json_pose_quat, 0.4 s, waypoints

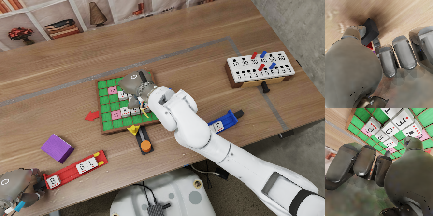R 555 -10 111, 14 2 -99, -99 5 -13, 40, tips -66 -138 232, -61 -188 232, -30 -138 133, -6 -138 135, 8 -150 123. L 393 350 22, 0 0 -100, 99 14 0, 15, tips -60 153 217, -62 179 220, -35 150 122, -17 156 123, 5 158 114. Camera 173 11 783, 41 -15 -90, -35 -94 0
{"right": {"position": [0.555, -0.010, 0.111], "rotation": [0.055, -0.689, 0.721, -0.040], "gripper": 0.040, "thumb": [-0.066, -0.138, 0.232], "index": [-0.061, -0.188, 0.232], "middle": [-0.030, -0.138, 0.133], "ring": [-0.006, -0.138, 0.135], "little": [0.008, -0.150, 0.123]}, "left": {"position": [0.393, 0.350, 0.022], "rotation": [0.001, -0.655, -0.756, 0.001], "gripper": 0.015, "thumb": [-0.060, 0.153, 0.217], "index": [-0.062, 0.179, 0.220], "middle": [-0.035, 0.150, 0.122], "ring": [-0.017, 0.156, 0.123], "little": [0.005, 0.158, 0.114]}}

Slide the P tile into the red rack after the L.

{"right": {"position": [0.588, -0.052, 0.105], "rotation": [0.029, -0.672, 0.740, -0.023], "gripper": 0.042, "thumb": [-0.065, -0.139, 0.231]}, "left": {"rotation": [0.002, -0.657, -0.754, 0.002], "gripper": 0.010}}
